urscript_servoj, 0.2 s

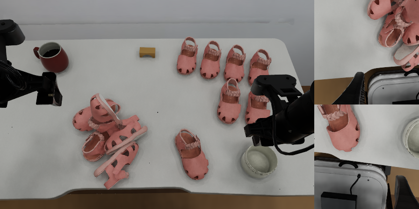R joints 22 78 -33 3 43 17, 195 -212 223, 11 8 -99, 6 -100 -7, 34. L joints -10 69 -50 -3 60 -8, 240 252 329, 23 -10 -97, -5 -99 9, 100. Camera -8 24 712, 52 -1 -86, -3 -100 0
servoj([0.3819, 1.3634, -0.5780, 0.0564, 0.7547, 0.2884]) # right
rq_move(169) # right
servoj([-0.1729, 1.2094, -0.8773, -0.0544, 1.0543, -0.1365]) # left
rq_move(0) # left

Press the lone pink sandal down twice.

servoj([0.4870, 1.5526, -0.6440, 0.0336, 0.6651, 0.3621]) # right
rq_move(195) # right
servoj([-0.2065, 1.3593, -0.9617, -0.1377, 0.9849, -0.1015]) # left
